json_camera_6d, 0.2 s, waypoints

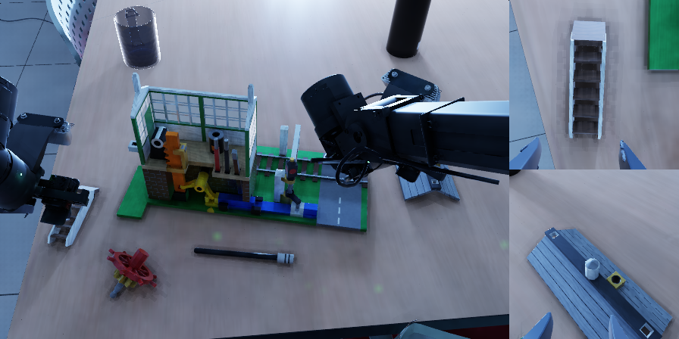R 221 -38 758, 59 -10 80, 73 49 -47, 35. L -277 55 686, 7 38 92, 98 15 -14, 51. Camera 601, 0 -70 -72
{"right": {"position": [0.221, -0.038, 0.758], "rotation": [0.344, -0.867, -0.360, 0.733, 0.488, -0.474], "gripper": 0.035}, "left": {"position": [-0.277, 0.055, 0.686], "rotation": [0.191, -0.912, 0.364, 0.979, 0.150, -0.138], "gripper": 0.051}}

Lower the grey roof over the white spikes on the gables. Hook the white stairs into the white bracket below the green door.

{"right": {"position": [0.228, -0.040, 0.769], "rotation": [0.344, -0.864, -0.367, 0.723, 0.494, -0.483], "gripper": 0.036}, "left": {"position": [-0.277, 0.057, 0.686], "rotation": [0.185, -0.905, 0.384, 0.981, 0.144, -0.133], "gripper": 0.052}}
